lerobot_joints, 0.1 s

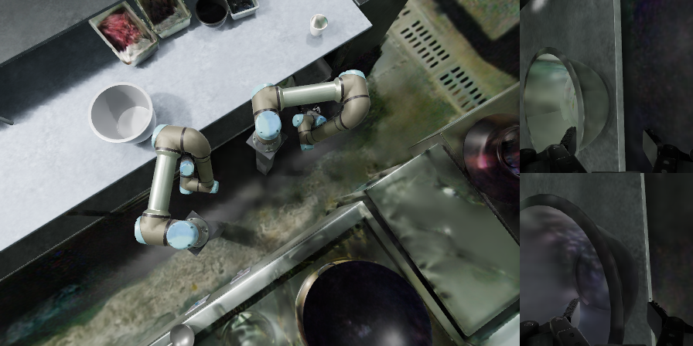R joints -150 -1 116 -231 -73 -120, -414 -10 -360, -46 22 -86, 77 -37 -51, 72. L joints 134 -4 122 -188 -50 -209, -22 706 -373, -63 28 -73, 66 -30 -69, 72. Camera 225 -61 1348, -11 14 -98, 80 60 0
{"right_j1.pos": -150.1, "right_j2.pos": -1.5, "right_j3.pos": 116.0, "right_j4.pos": -231.4, "right_j5.pos": -73.0, "right_j6.pos": -120.0, "right_grip.pos": 82, "left_j1.pos": 133.8, "left_j2.pos": -4.1, "left_j3.pos": 121.8, "left_j4.pos": -188.1, "left_j5.pos": -50.5, "left_j6.pos": -208.8, "left_grip.pos": 82}

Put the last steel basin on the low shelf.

{"right_j1.pos": -152.7, "right_j2.pos": 0.9, "right_j3.pos": 117.5, "right_j4.pos": -238.4, "right_j5.pos": -69.4, "right_j6.pos": -121.1, "right_grip.pos": 82, "left_j1.pos": 133.8, "left_j2.pos": -4.1, "left_j3.pos": 121.8, "left_j4.pos": -188.1, "left_j5.pos": -50.5, "left_j6.pos": -208.8, "left_grip.pos": 82}
